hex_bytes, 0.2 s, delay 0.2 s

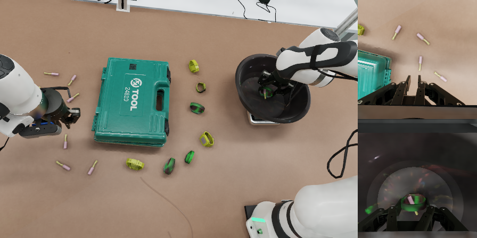R 548 794 549, -1 100 -1, 91 0 -41, 60. L -228 769 311, 4 100 1, -97 4 -22, 23. Camera 851, 18 89 43, 98 -20 0

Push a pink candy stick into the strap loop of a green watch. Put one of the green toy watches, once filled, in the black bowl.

8007FD80F7FB80D7FE2EF7F68008377F07FB821BD8
